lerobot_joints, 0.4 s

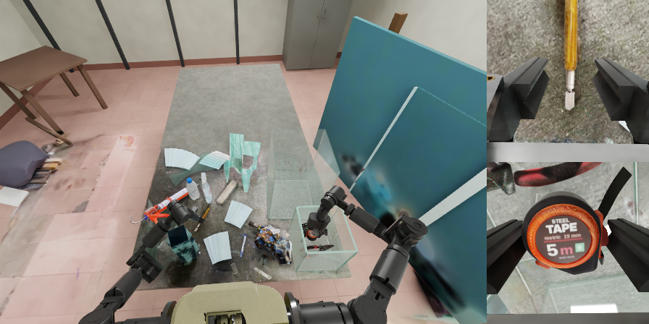R joints -7 42 4 -87 85 89 -124, 404 -429 92, -1 0 -100, 29 96 -1, 65. L joints -131 -89 136 -85 -26 97 -22, 554 211 67, 24 -14 -96, -47 -88 1, 42. Camera -42 -50 1268, 65 -3 -76, -7 -100 -2
{"right_j1.pos": -7.0, "right_j2.pos": 41.8, "right_j3.pos": 3.9, "right_j4.pos": -87.3, "right_j5.pos": 85.5, "right_j6.pos": 89.1, "right_j7.pos": -124.3, "right_grip.pos": 83, "left_j1.pos": -131.0, "left_j2.pos": -89.0, "left_j3.pos": 136.5, "left_j4.pos": -85.2, "left_j5.pos": -25.5, "left_j6.pos": 97.2, "left_j7.pos": -21.6, "left_grip.pos": 54}

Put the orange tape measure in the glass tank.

{"right_j1.pos": -11.5, "right_j2.pos": 42.3, "right_j3.pos": 2.6, "right_j4.pos": -86.4, "right_j5.pos": 82.6, "right_j6.pos": 84.0, "right_j7.pos": -124.6, "right_grip.pos": 30, "left_j1.pos": -131.0, "left_j2.pos": -89.0, "left_j3.pos": 136.5, "left_j4.pos": -85.2, "left_j5.pos": -25.5, "left_j6.pos": 97.2, "left_j7.pos": -21.6, "left_grip.pos": 57}
